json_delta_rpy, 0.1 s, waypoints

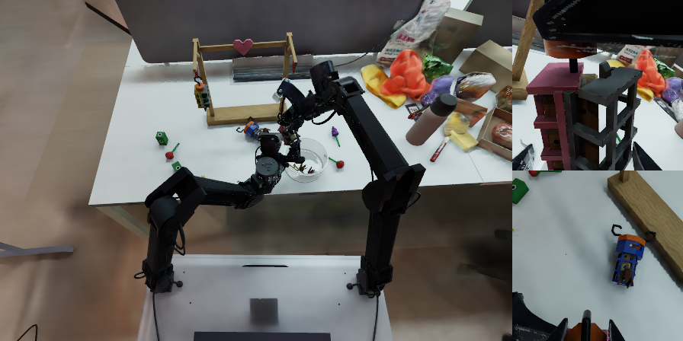R 440 -55 223, 24 63 -74, 89 -44 -9, 25. L 402 -78 156, 89 -44 -9, -34 -80 50, 62. Camera -95 13 865, 48 2 -87, 1 -100 -1

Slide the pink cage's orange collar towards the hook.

{"right": {"position": {"x": -0.8, "y": -1.9, "z": -2.6}, "rotation": {"roll": -0.6, "pitch": 0.2, "yaw": 0.0}, "grip": 0.00}, "left": {"position": {"x": 0.1, "y": 0.3, "z": -0.1}, "rotation": {"roll": -0.1, "pitch": 0.0, "yaw": 0.4}}}
